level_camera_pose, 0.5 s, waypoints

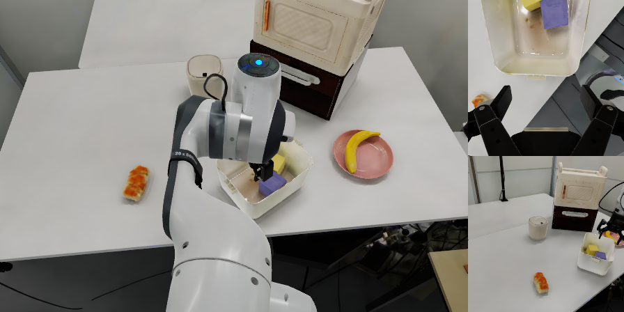R 25 704 447, -5 100 6, 61 8 -79, 89. Camera 944, -1 83 56, 100 1 0
R506676362495600506561508421089

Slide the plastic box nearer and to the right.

R503675361495600505559507420089
